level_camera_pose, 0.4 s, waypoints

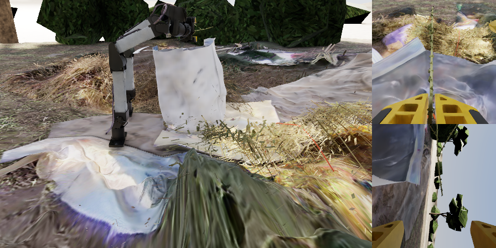R 40 94 1845, 46 5 88, -5 -99 9, 60. L 10 119 2078, 67 25 -70, -72 3 -69, 4. Camera 628, 0 29 96, 100 -1 0
R510524711546505588495401509060 L502530769567525430428503431004

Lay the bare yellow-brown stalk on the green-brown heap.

R500519724535504594512401499074 L499529786578523441441496420000
